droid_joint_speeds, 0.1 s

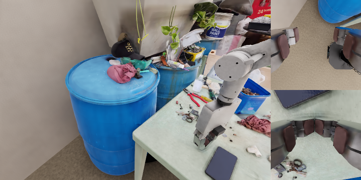R joints 47 81 117 98 146 -49 13, 416 -315 4, 1 0 -100, -40 92 -1, 12. L joints -80 22 18 -103 55 -124 136, 267 511 272, 30 -2 -96, 0 -100 2, 102. Torso joints 24. Base. Camera 56 -1 578, 83 0 -56, 0 -100 0

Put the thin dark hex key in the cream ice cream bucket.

[-0.02, 0.08, 0.02, -0.05, 0.05, -0.02, 0.11, 0.88, 0.00, 0.00, 0.00, 0.00, 0.00, 0.00, 0.00, 0.00, 0.000, 0.000, 0.000, 0.00]
